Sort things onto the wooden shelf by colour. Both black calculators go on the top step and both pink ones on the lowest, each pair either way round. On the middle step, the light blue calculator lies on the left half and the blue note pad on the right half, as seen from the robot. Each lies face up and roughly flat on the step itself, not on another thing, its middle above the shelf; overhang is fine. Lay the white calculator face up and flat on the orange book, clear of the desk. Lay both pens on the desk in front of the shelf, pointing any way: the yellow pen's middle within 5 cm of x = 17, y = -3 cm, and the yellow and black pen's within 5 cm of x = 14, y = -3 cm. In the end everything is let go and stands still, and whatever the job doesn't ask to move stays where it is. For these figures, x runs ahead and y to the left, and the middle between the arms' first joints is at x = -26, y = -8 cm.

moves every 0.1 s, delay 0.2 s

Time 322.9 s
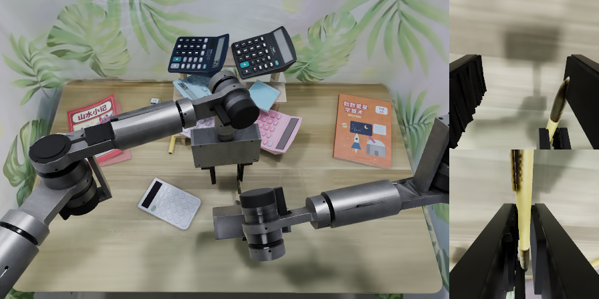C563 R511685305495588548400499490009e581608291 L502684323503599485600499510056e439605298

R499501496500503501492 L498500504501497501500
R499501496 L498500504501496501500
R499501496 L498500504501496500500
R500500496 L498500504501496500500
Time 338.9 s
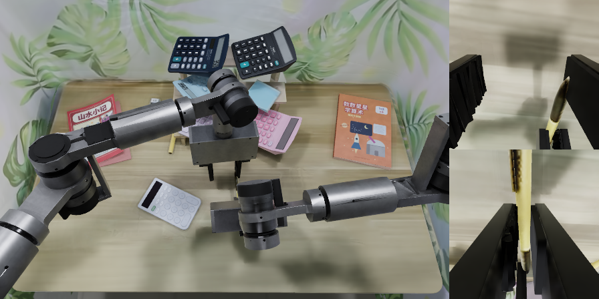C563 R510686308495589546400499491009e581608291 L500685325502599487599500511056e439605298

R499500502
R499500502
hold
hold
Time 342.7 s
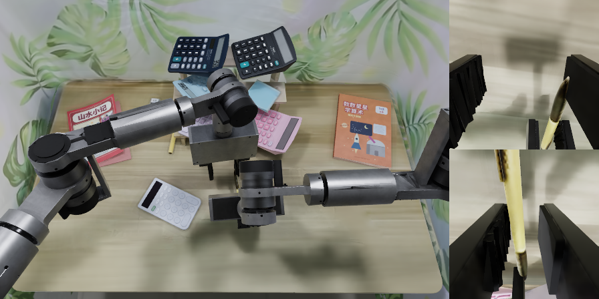C563 R509687310495592540400498491021e582607292 L500685326502599488599500515056e439605298

hold
R501501501500499500500
R502501500500498500500
R502501500499498500500
R502501500500497500500
R502501500
R501501499500499500479
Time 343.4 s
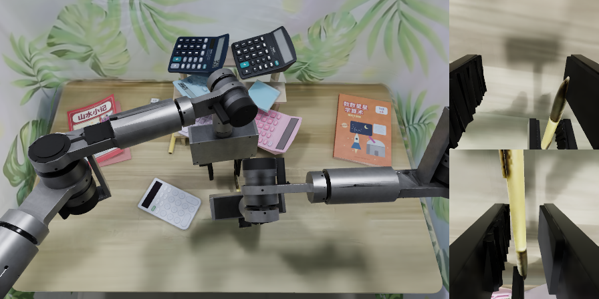C563 R509687311493592539401498488021e583607292 L500685326502599488599500515056e439605298

R500500500499500500479
R500500500500501500492
R500500500500500500492
R500500500500500500492
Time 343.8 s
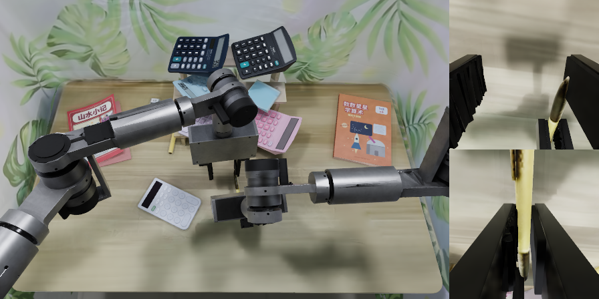C563 R510687311493592539401498486009e584607293 L500685326501599488599500514056e439605298

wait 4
R502500499
R504500498500498500492
R505500497500497500492
R506500498500497500492
R505501498
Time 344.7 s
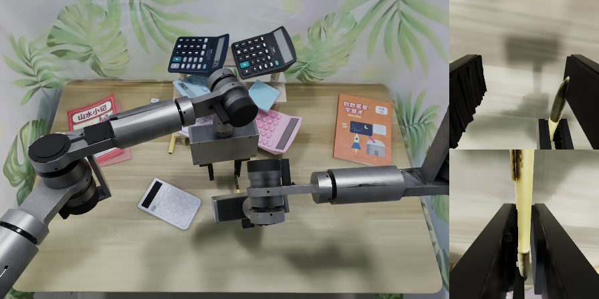C563 R510687310492592539401498485009e585607293 L500685326502599487599500515056e439604298

R505501498500497500492
R505500498500496499492
R506501498500497499492
R506501497500496499492
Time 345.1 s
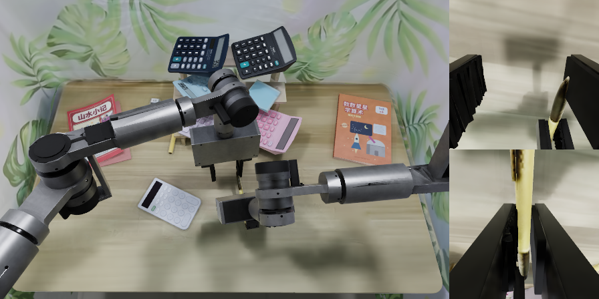C563 R512686310489591540402496482009e588607295 L502684325503599487599499517056e439604298

R506501497500496499492 L498500501
R504501498500497499492 L498500501501503500500
R503501498500497499492 L498500502501503500500
R505501498500496499492 L498500503501504500500
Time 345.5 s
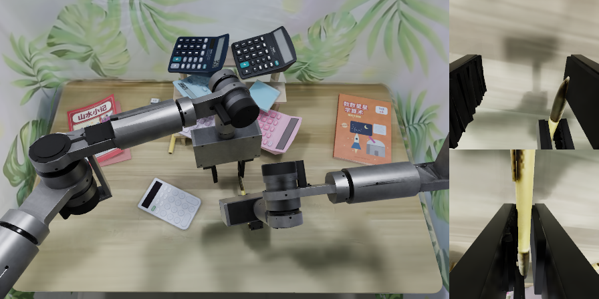C563 R513686309487591540402495480009e591607296 L502684325504599487598499519056e439604298

R505501498500496498492 L498500503501504500500
R505501498500497498492 L498500502501504500500
R504501497499496499492 L497501503501504500500
R504502497499496498492 L497501503500505500500
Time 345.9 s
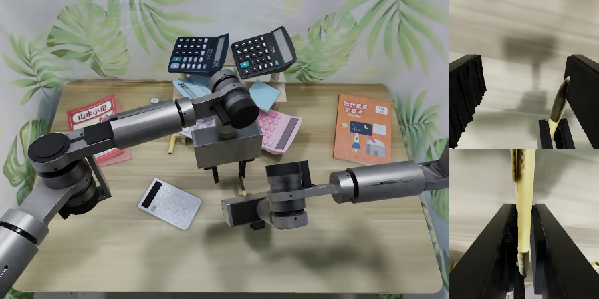C563 R514686309486591540403495478009e592607297 L503684324505599487598498519056e439604298

R504502498500496498492 L497500503500505500500
R504501497500496498492 L497500503501505500500
R505501497500496498492 L497500503501505500500
R504502498500496498492 L497500503501505500500
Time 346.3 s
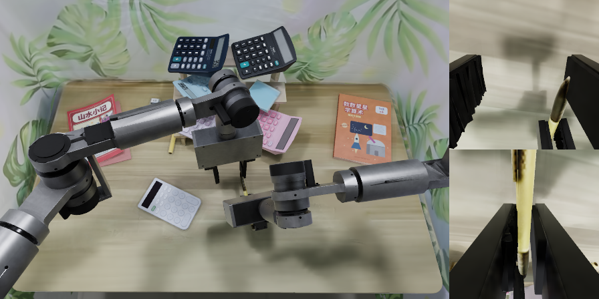C563 R514685309485591539403494477009e593606297 L504684324505599486598497520057e439604298

R504502498500496498492 L497500503501505501500
R504502497500496498492 L496501504501505501500
R504502498500496498492 L497501503501505500500
R504502498500495498492 L496500503501505500500
